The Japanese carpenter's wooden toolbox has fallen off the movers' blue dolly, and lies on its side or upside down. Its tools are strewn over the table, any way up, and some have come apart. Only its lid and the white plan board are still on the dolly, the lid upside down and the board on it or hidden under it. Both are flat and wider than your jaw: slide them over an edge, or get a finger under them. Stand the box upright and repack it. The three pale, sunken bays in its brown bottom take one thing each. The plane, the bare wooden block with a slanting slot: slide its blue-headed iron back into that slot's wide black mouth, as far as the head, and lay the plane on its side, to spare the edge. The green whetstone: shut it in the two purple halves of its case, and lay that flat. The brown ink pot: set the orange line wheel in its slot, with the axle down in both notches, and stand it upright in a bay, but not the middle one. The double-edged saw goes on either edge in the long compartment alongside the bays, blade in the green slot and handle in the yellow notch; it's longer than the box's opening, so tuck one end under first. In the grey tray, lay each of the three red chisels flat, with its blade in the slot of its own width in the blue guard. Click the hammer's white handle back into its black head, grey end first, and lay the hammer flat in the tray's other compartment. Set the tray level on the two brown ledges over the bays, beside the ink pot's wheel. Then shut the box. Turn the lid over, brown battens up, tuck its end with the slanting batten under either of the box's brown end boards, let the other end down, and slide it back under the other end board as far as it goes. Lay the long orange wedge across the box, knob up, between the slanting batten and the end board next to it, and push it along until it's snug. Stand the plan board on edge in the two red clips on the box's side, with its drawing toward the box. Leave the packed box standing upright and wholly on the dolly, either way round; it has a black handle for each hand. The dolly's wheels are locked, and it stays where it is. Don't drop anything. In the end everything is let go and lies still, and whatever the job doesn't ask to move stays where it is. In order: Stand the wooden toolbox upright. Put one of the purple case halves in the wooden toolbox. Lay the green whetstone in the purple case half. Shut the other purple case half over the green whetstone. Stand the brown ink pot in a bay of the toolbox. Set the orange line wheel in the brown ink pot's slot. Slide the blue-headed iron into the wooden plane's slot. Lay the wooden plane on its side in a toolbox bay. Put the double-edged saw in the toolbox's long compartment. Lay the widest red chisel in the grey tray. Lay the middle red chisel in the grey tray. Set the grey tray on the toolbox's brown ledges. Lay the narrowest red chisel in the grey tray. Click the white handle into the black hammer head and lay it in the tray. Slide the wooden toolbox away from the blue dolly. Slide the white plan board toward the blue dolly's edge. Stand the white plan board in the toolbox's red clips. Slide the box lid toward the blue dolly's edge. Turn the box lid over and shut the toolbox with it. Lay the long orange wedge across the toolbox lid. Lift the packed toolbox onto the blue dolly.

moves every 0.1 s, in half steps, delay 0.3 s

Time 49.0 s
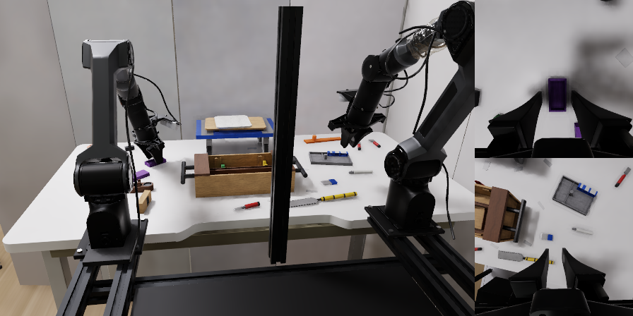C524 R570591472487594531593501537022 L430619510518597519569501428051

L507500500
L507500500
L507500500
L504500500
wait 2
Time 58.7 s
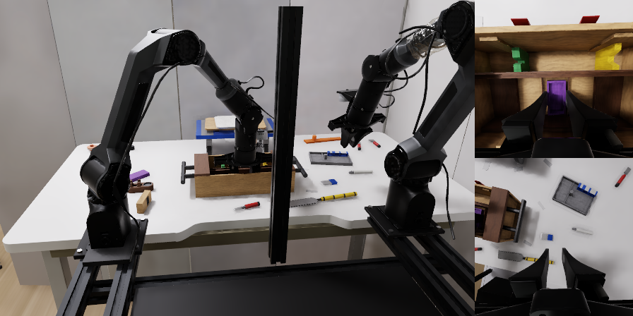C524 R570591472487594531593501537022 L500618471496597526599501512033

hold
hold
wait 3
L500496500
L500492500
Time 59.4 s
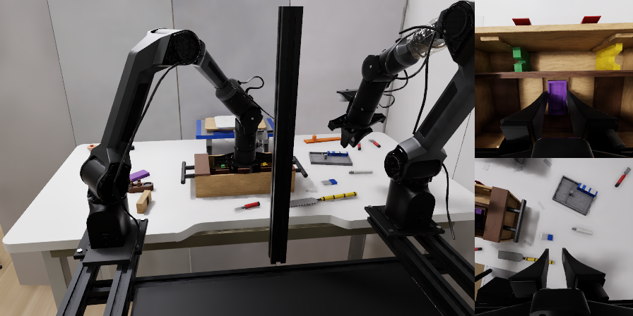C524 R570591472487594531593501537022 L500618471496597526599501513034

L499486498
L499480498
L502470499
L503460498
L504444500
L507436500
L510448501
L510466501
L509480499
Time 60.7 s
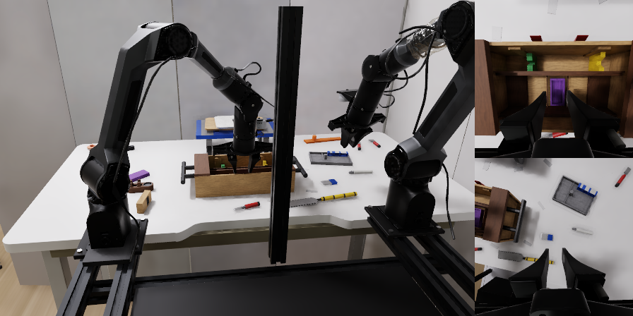C524 R570591472487594531593501537022 L499610471495597526599501514035

L502496499
hold
hold
hold
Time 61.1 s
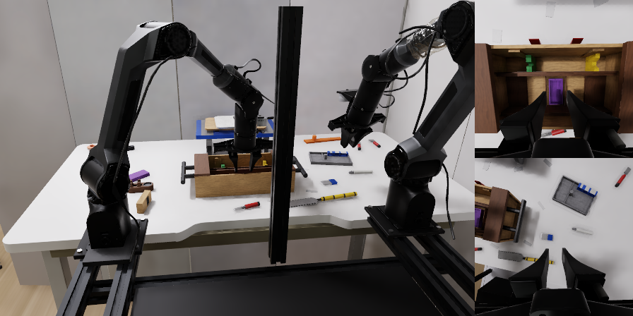C524 R570591472487594531593501537022 L500609471496596526599501513035

hold
L487484505500500500507
L473468513501500502507
L453446523
L434434529499496503500
L425442534
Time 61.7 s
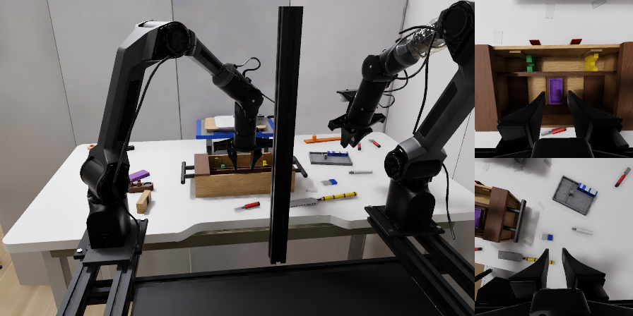C524 R570591472487594531593501537022 L499607471496596526599500513040

L422454533498494501500
L422466533
L444480523
L441496525500498500500
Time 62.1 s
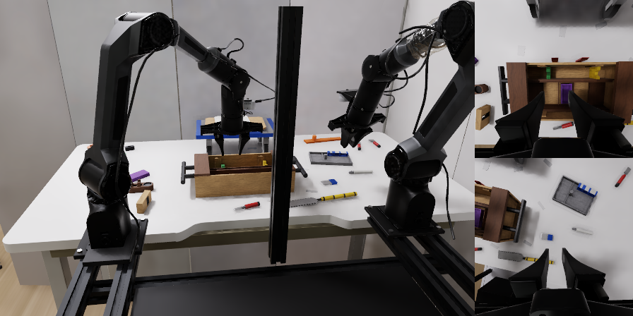C524 R570591472487594531593501537022 L489597476495596526599501514042

L433508527501496502500
L420512533
L440510528
L442512531502498499500
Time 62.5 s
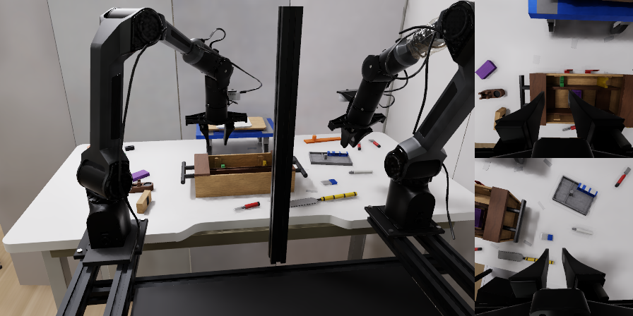C524 R570591472487594531593501537022 L479593481494596526599501516042

L438516533502496499500
L427520538
L443520529
L441522530502498499500
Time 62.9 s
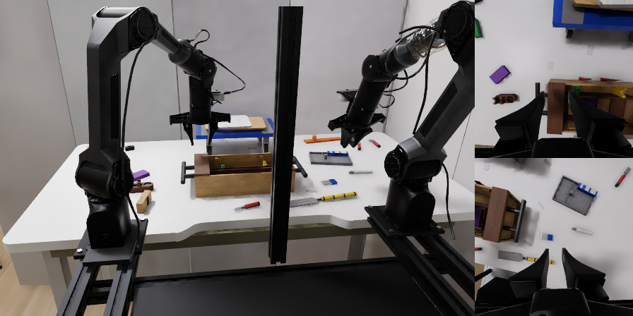C524 R570591472487594531593501537022 L468594485493597525598503518042

L436526533500496500500
L424528537
L441524530
L443520533502498499500
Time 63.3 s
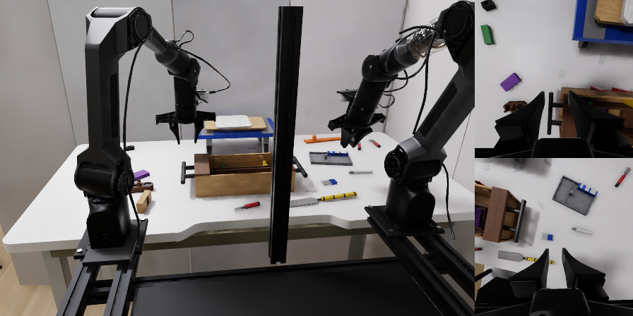C524 R570591472487594531593501537022 L457595490493596525598502520042

L437520539503496498500
L427522545503496498500
L442518536
L442518536504496500500
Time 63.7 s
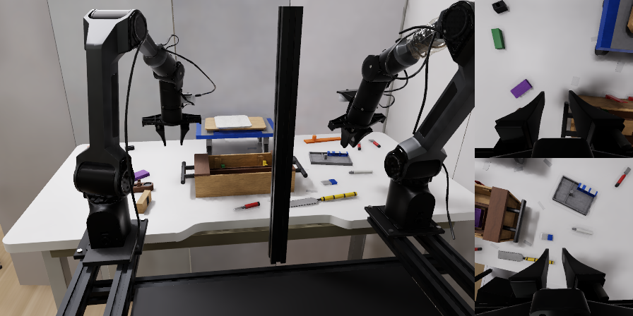C524 R570591472487594531593501537022 L446598494492597524598503522042

L434518538
L424520544504496500500
L439518535
L439518535503496501500
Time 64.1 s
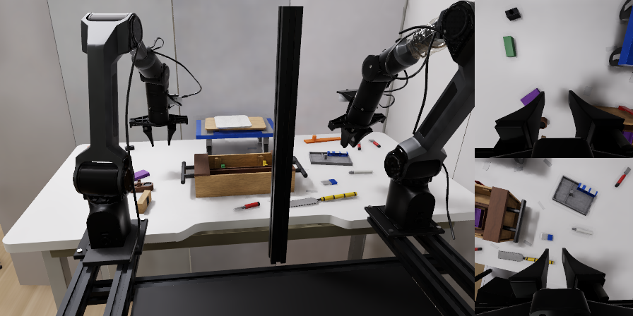C524 R570591472487594531593501537022 L436601499492597524597503524042

L434520538
L423522542502496499500
L438518529
L439518526500496500500
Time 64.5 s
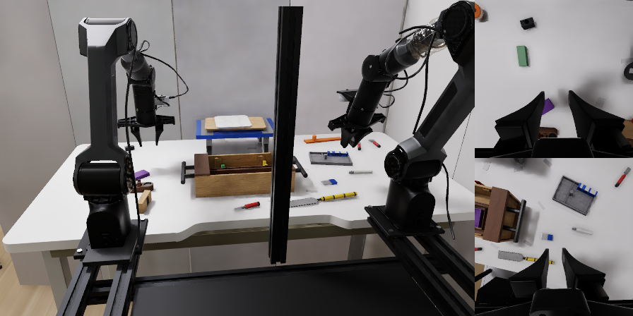C524 R570591472487594531593501537022 L426603504491597524597502526042

L441520525
L441520525500496500500
L445520520
L463516512
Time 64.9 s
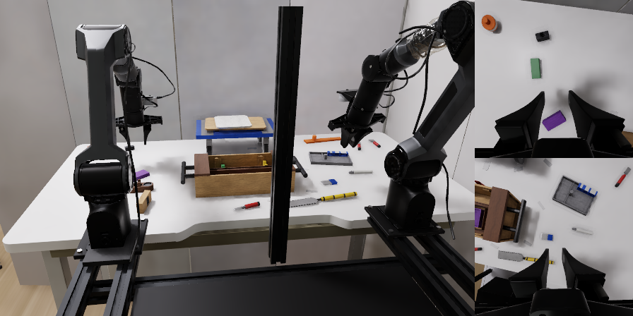C524 R570591472487594531593501537022 L415604509491596525596502527042

L471514510
L473514509
L473514509497496499500
L474514508
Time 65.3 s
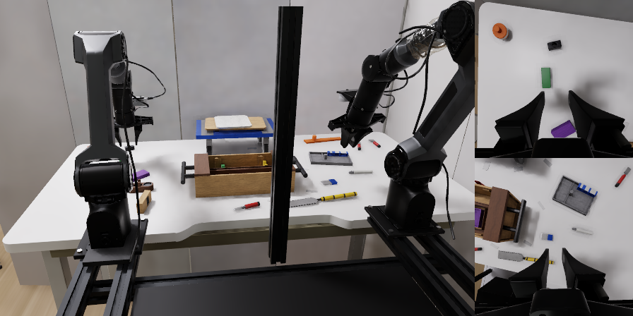C524 R570591472487594531593501537022 L408606513491596526596502528042

L478514506
L478514506
L477514504
L479514503
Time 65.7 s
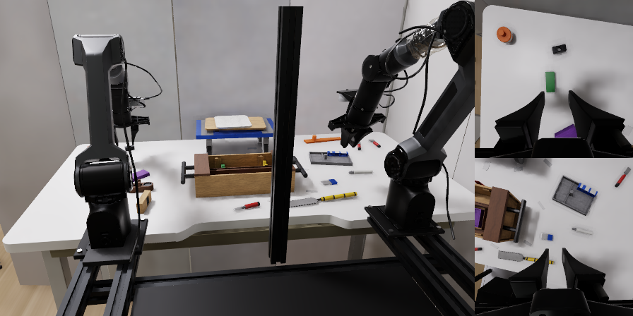C524 R570591472487594531593501537022 L404607515490596525596502529042

L485512502
L491510501
L493510500
L495510499
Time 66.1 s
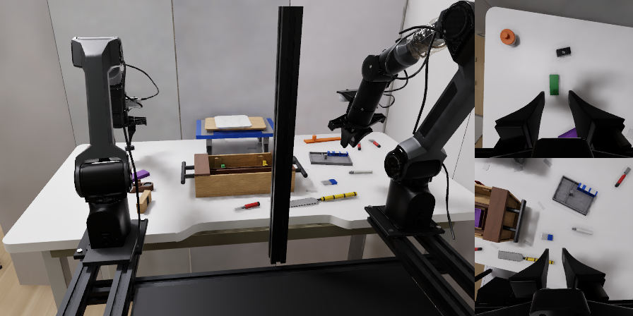C524 R570591472487594531593501537022 L402607516490596525596502529042

L495510499
L495508499
L496504500
hold
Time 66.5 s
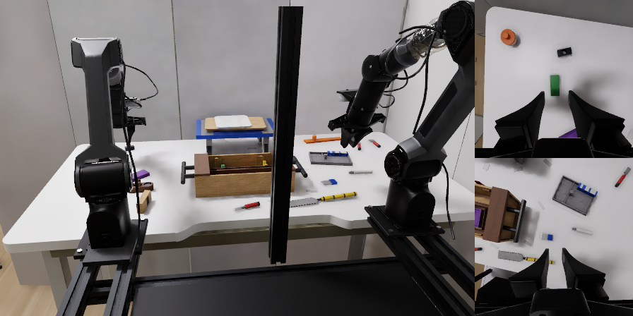C524 R570591472487594531593501537022 L401608516490596525596502529042

hold
hold
hold
L499516505
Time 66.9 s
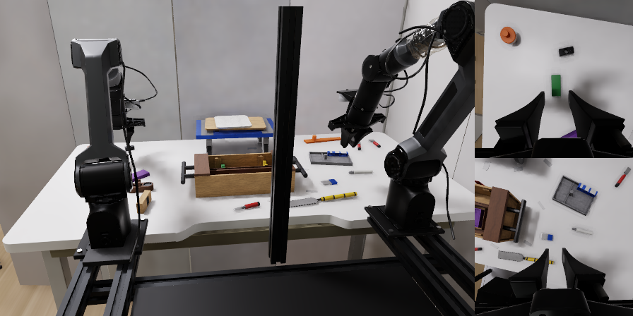C524 R570591472487594531593501537022 L401609516491597524595502530042

L497530511
L496536514
L495524512
L495518512
L496514514
L496514514
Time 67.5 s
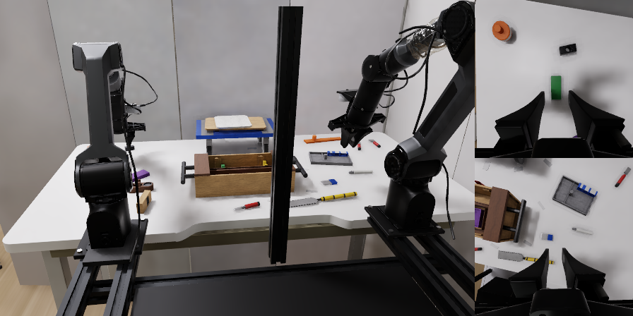C524 R570591472487594531593501537022 L401613516491597522595502530042

L498516513
L497516511
L497514511
L497512511
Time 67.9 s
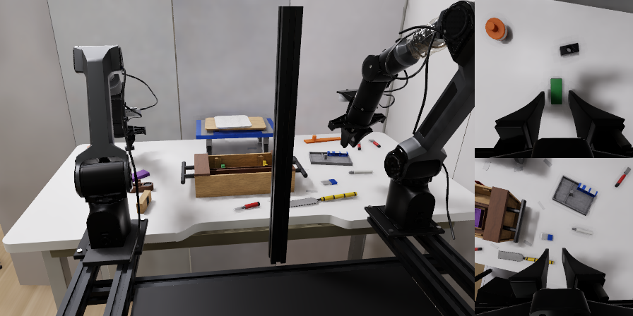C524 R570591472487594531593501537022 L400616517491597522595502530042

L497506511
L499500510
L498498508
L498496508
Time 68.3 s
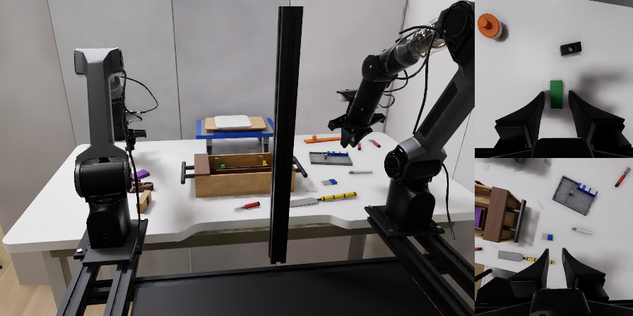C524 R570591472487594531593501537022 L400619517491597522595502530042

L500498507
L499498505
L499498505
hold
hold
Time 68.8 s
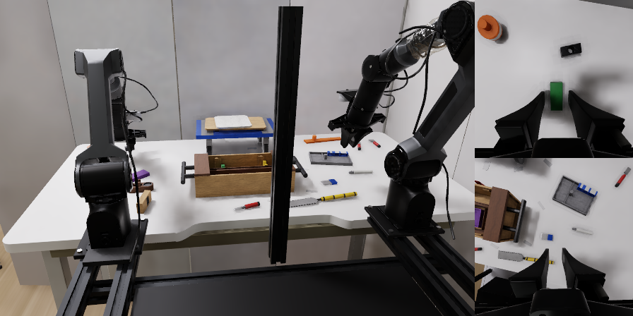C524 R570591472487594531593501537022 L400619518491597523595502530042

hold
L500500500501500502460
L500500500500500500460
L502500499500500500474
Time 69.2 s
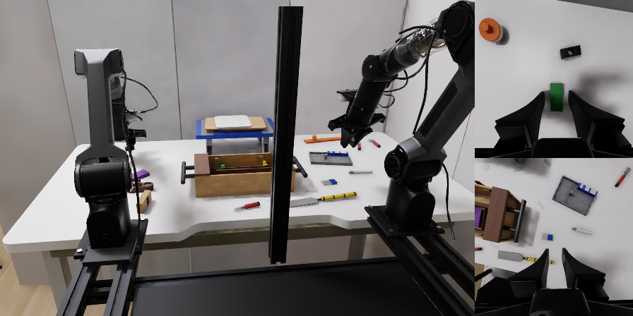C524 R570591472487594531593501537022 L400619518491597524595502530042

L501502497500500500480
L501500497500500500480
L501500497500500500480
hold
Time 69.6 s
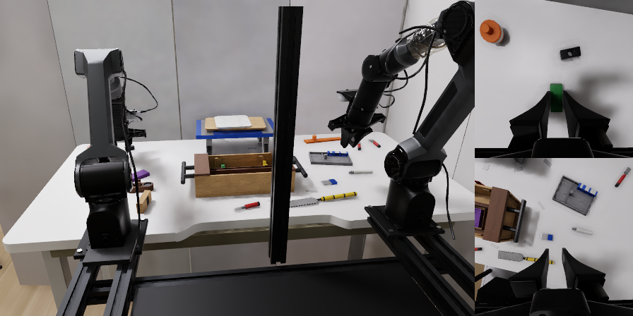C524 R570591472487594531593501537022 L400619519490596525595502530021

hold
hold
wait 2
L503480498
L507460496
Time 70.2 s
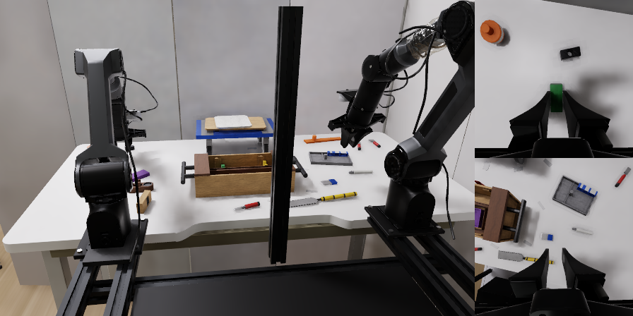C524 R570591472487594531593501537022 L400619519490596525595502530021

L530440485499502498490
L552428474498504497490
L570434469497504495490
L577446465497504495490
L577454462496502493490
L554468473
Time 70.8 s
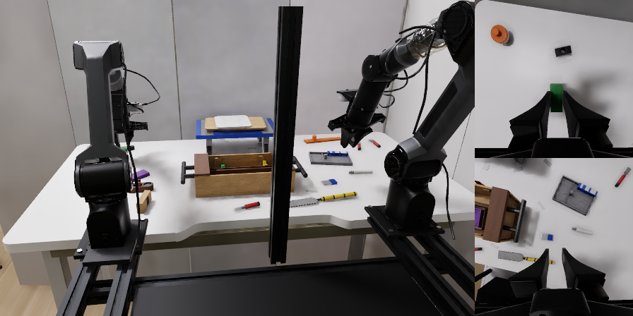C524 R570591472487594531593501537022 L404611516491596525596501528021

L555468475
L560464472499500494490
L572458465499502494490
L552466474
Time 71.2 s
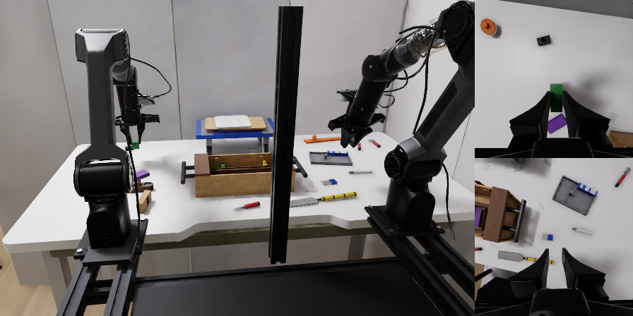C524 R570591472487594531593501537022 L415604511494597524596500526021

L554466473497500495490
L561464469497500495490
L569458464497502495490
L554466473
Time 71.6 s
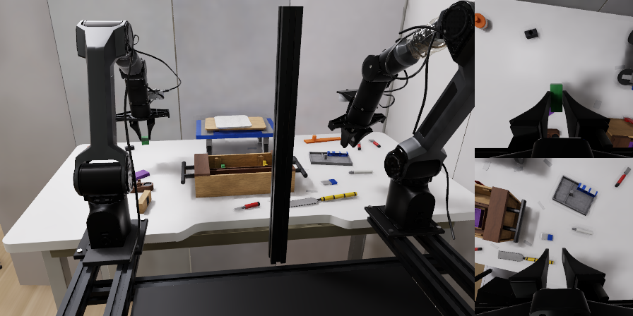C524 R570591472487594531593501537022 L424599507496597524597498525021

L554468473497500495490
L560468468497500495490
L570462462496500493490
L555470471
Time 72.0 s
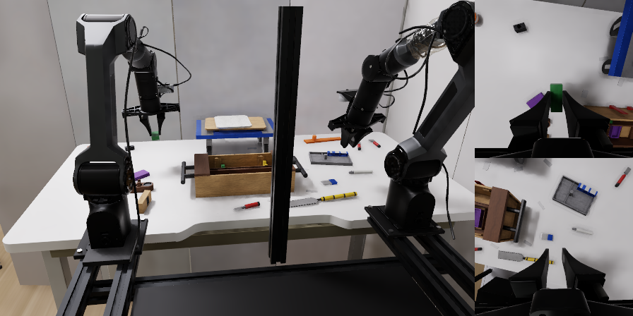C524 R570591472487594531593501537022 L433593503498597524597496523021

L556478470497502495490
L565484465497502495490
L578484459497502495490
L559486470
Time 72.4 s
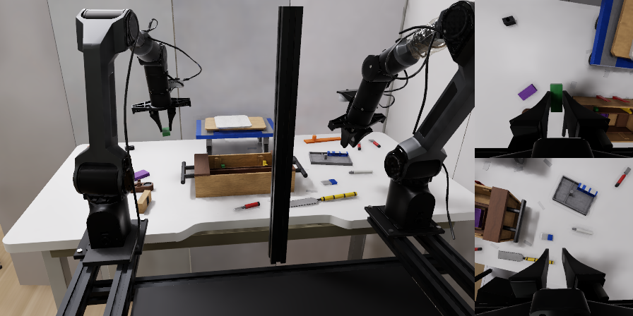C524 R570591472487594531593501537022 L443589498501597523597494522021

L556496470497500495490
L562506467497502495490
L573510462497502495490
L558504476
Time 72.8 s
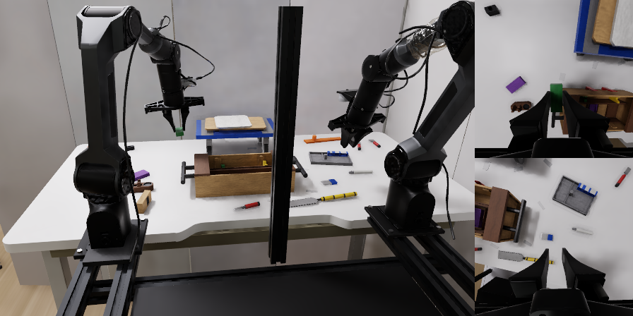C524 R570591472487594531593501537022 L453587493504597522598492520021

L558506480501500495490
L563510477503502494490
L573516471503502494490
L558510480
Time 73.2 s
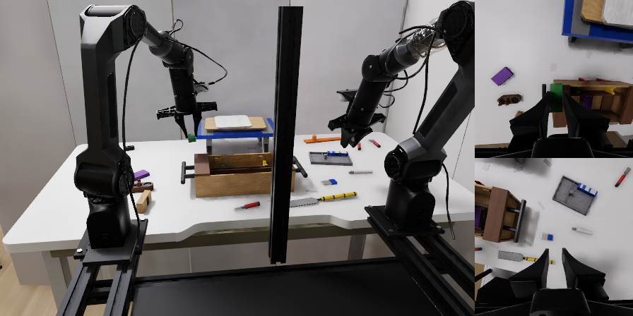C524 R570591472487594531593501537022 L463590487506598519598491519021

L558510480501500495490
L565514476501502495490
L575520470501502495490
L557518479
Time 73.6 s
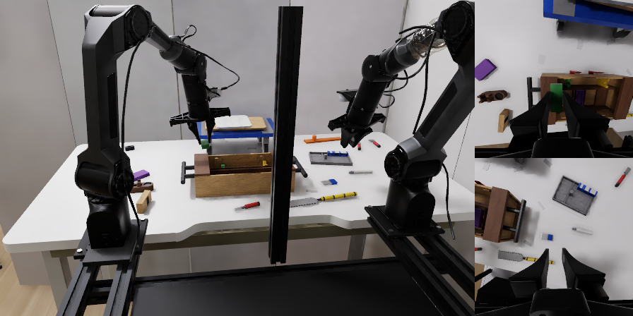C524 R570591472487594531593501537022 L473593482508598519598488517021

L555520480500502496490
L562522476
L572526470500502496490
L556520477
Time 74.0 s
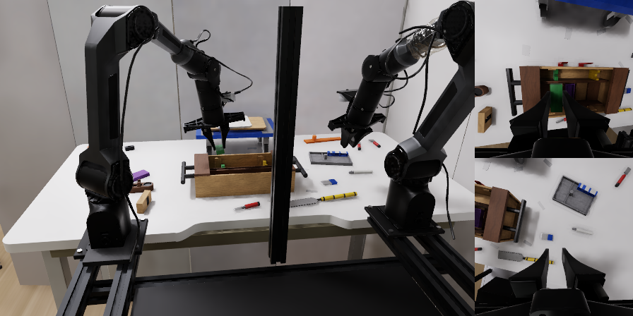C524 R570591472487594531593501537022 L483595477512597519598485516021

L546532483499502498490
L540540489
L537544488501502497490
L532538488
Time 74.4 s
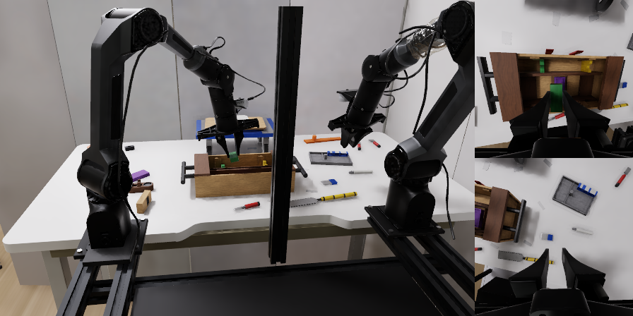C524 R570591472487594531593501537022 L493598472514597518597483515021

L521534497
L513530502
L505528504
L504524502
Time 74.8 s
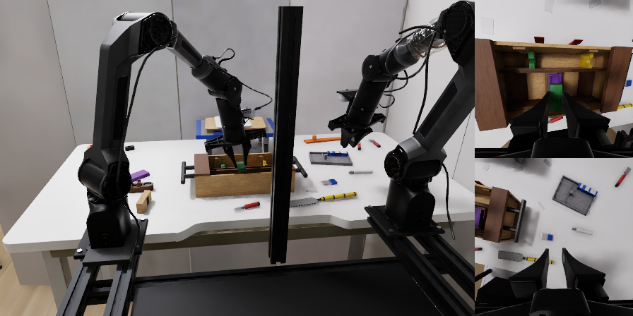C524 R570591472487594531593501537022 L498605470515597518597482514021

L502522503
L503520505
L503520505
L502518503
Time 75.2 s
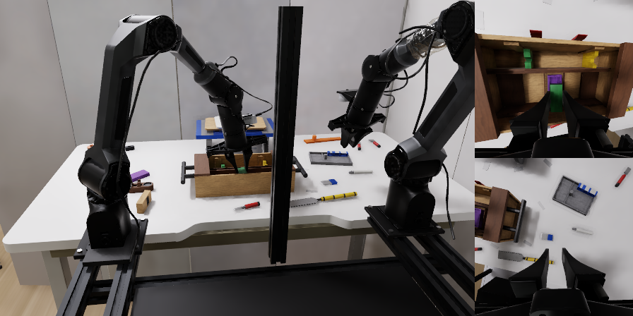C524 R570591472487594531593501537022 L498609470516597518597482514021

L502514503
L502508503
L502504503
L502504503
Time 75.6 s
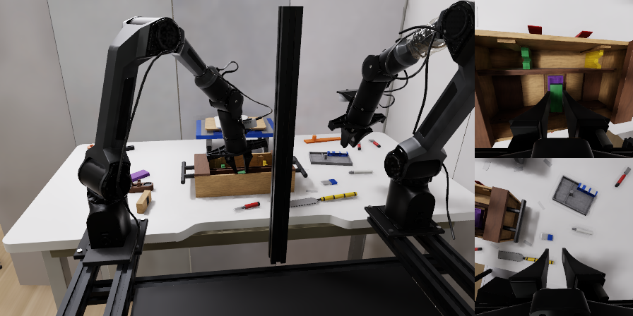C524 R570591472487594531593501537022 L499612470516597518597482514021

L502504503
L502504503
L502502503
hold
L502498503
L502498503
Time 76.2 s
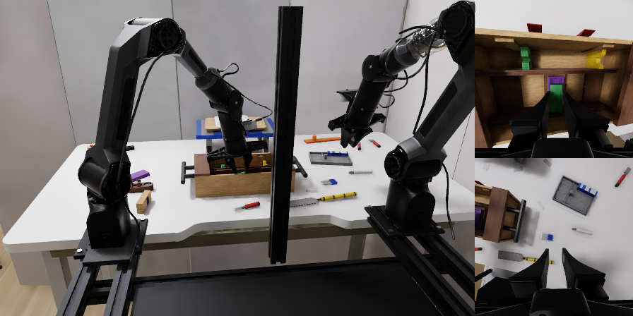C524 R570591472487594531593501537022 L499613470515597518597482514021

L502498503
L502498503
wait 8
L504502502497500499490
L507504505495502499490
L506506503
L501508497
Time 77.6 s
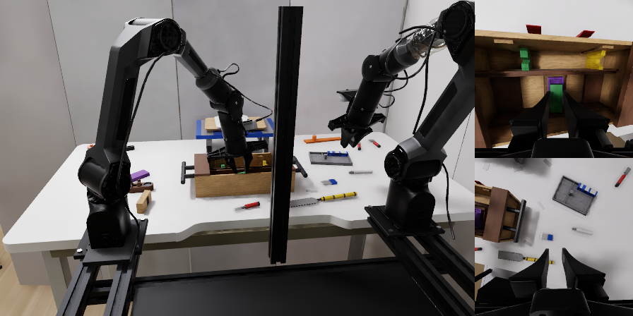C524 R570591472487594531593501537022 L499613471515597518597482514021

L496510493
L496510493
L495508496
L495508496
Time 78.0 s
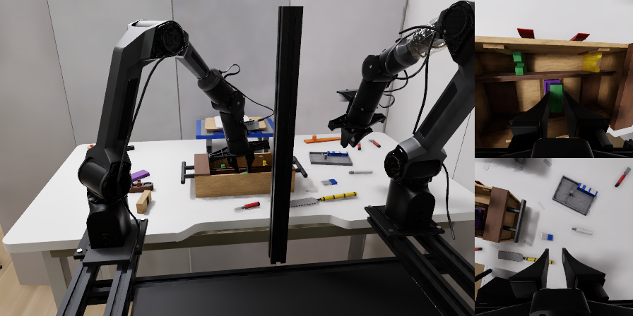C524 R570591472487594531593501537022 L500613472517597518597481513021

L494506497
L495506499
L493504500
L493506500
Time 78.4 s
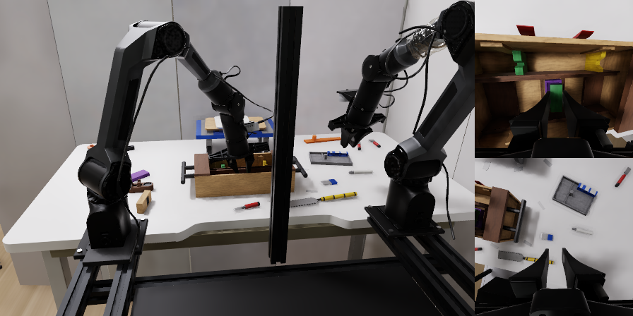C524 R570591472487594531593501537022 L500614472516597517597482513021

L493504500
L494506497
L497506495502500511490
L499508491505500520490
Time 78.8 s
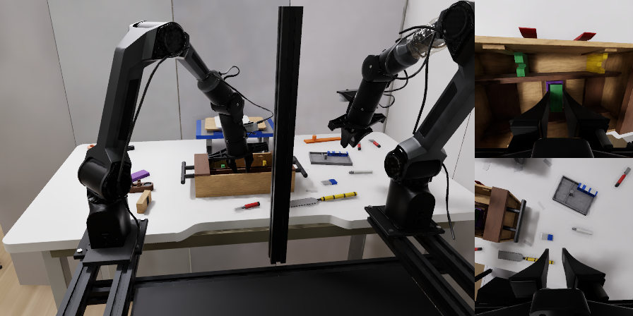C524 R570591472487594531593501537022 L499615472516597517597482513021

L499508491509500527490
L498508489509500532490
L495508491507500528490
L495506491504498523490
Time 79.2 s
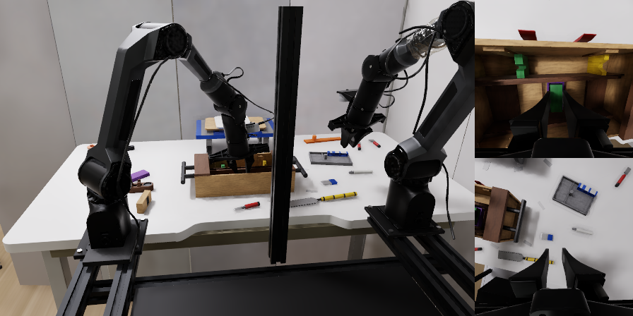C524 R570591472487594531593501537022 L500615473511597520598486512021

L493504492502498515490
L492502493499498510490
L491502492499500505490
L492502493
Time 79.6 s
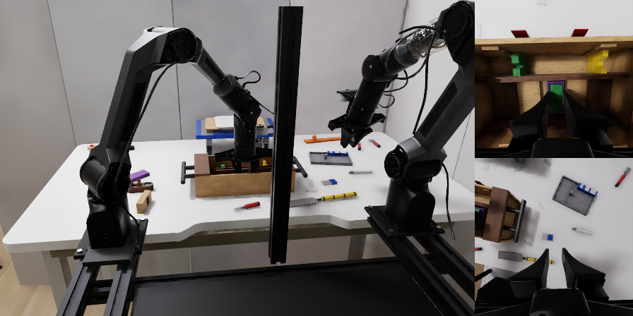C524 R570591472487594531593501537022 L501616473500597525599498511021

L492502493
L492502493
L493502492
L494502494
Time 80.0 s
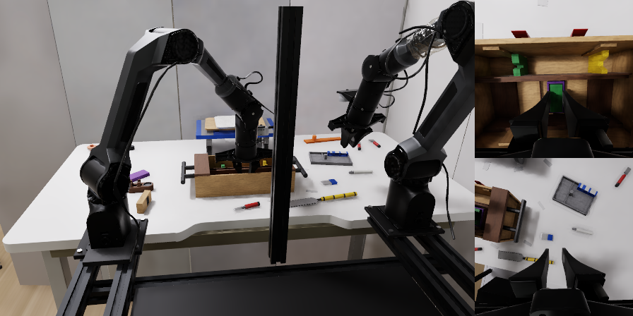C524 R570591472487594531593501537022 L501616473498597525599499511021

L495502496
L495502496
L495502496
L496502498
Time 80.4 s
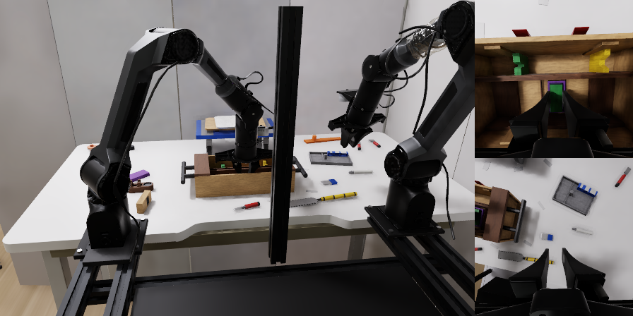C524 R570591472487594531593501537022 L501616472497597525599500511021

L496502498
hold
L499502498498498501514
L499500498498498501506
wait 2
L506500503
